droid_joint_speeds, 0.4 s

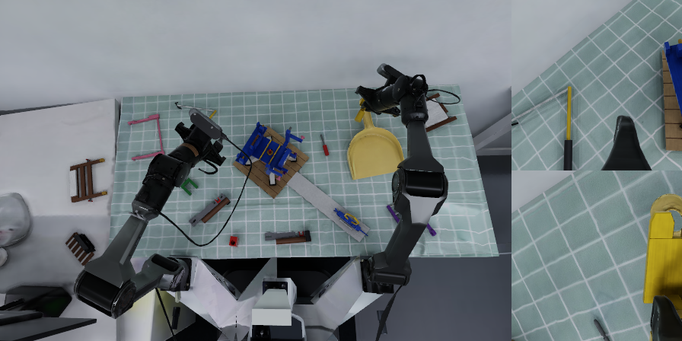R joints -6 119 -105 17 62 16, 498 -297 143, 31 21 -93, -40 -86 -33, 10. L joints -22 74 -65 2 39 19, 348 158 282, 67 -25 -70, -58 -76 -28, 43. Camera 0 -11 1062, 30 6 -95, 1 -100 -6

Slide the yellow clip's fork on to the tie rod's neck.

[0.19, 0.00, -0.06, 0.07, -0.05, 0.22, 1.00, 0.00, 0.00, 0.00, 0.00, 0.00, 0.00, 0.56]
